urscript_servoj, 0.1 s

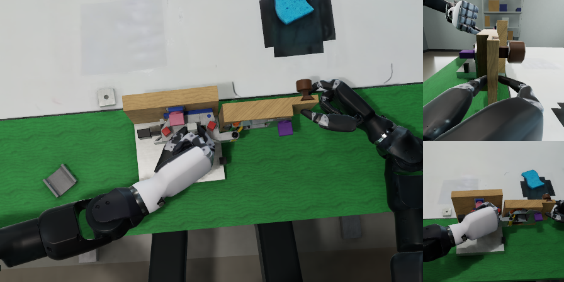R joints -33 -26 9 41 28 -8 42, 514 -166 86, -6 100 0, 100 6 1, 13, tips 6 99 171, 8 132 184, -6 94 121, -25 98 124, -43 98 120. L joints -61 47 -78 -21 97 5 -11, 469 47 135, 87 -2 -49, -1 -100 2, 16, tips 5 118 162, 5 161 167, 14 113 108, 34 116 106, 51 119 104. Camera 306 23 1218, 13 -1 -99, -5 -100 0
servoj([-0.5747, -0.4594, 0.1537, 0.7101, 0.4843, -0.1432, 0.7316]) # right
rq_move(219) # right
set_thumb([0.006, 0.099, 0.171]) # right
set_index([0.008, 0.132, 0.184]) # right
set_middle([-0.006, 0.094, 0.121]) # right
set_ring([-0.025, 0.098, 0.124]) # right
set_little([-0.043, 0.098, 0.120]) # right
servoj([-1.0689, 0.8158, -1.3700, -0.3654, 1.6979, 0.0847, -0.1953]) # left
rq_move(210) # left
set_thumb([0.005, 0.118, 0.162]) # left
set_index([0.005, 0.161, 0.167]) # left
set_middle([0.014, 0.113, 0.108]) # left
set_ring([0.034, 0.116, 0.106]) # left
set_little([0.051, 0.119, 0.104]) # left

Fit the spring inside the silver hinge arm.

rq_move(255) # right
set_index([0.009, 0.132, 0.184]) # right
servoj([-1.0434, 0.8089, -1.3501, -0.3501, 1.7089, 0.0709, -0.1762]) # left
rq_move(255) # left
set_index([0.005, 0.160, 0.167]) # left
